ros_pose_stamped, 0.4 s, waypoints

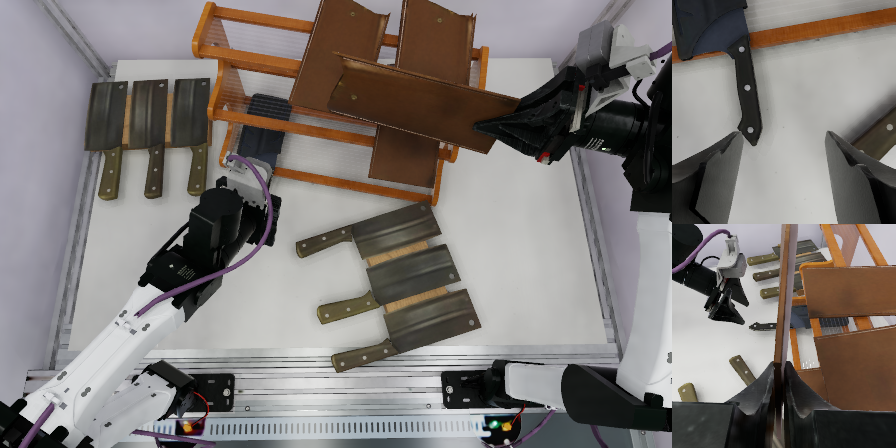R 334 -178 436, 31 95 -10, 95 -31 0, 6. L 328 141 152, 78 -30 -55, -37 -93 -1, 60. Camera 56 15 885, 31 -2 -95, -1 -100 1
right_pose: {position: {x: 0.3341, y: -0.1780, z: 0.4358}, orientation: {x: -0.602, y: -0.435, z: -0.542, w: 0.394}}
right_gripper: {position: 0.0059}
left_pose: {position: {x: 0.3283, y: 0.1414, z: 0.1518}, orientation: {x: 0.864, y: -0.166, z: 0.467, w: 0.086}}
left_gripper: {position: 0.0596}

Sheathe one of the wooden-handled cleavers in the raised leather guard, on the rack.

right_pose: {position: {x: 0.3340, y: -0.1780, z: 0.4360}, orientation: {x: -0.602, y: -0.435, z: -0.542, w: 0.393}}
right_gripper: {position: 0.0000}
left_pose: {position: {x: 0.3167, y: 0.0506, z: 0.1359}, orientation: {x: 0.768, y: -0.393, z: 0.470, w: 0.190}}
left_gripper: {position: 0.0607}
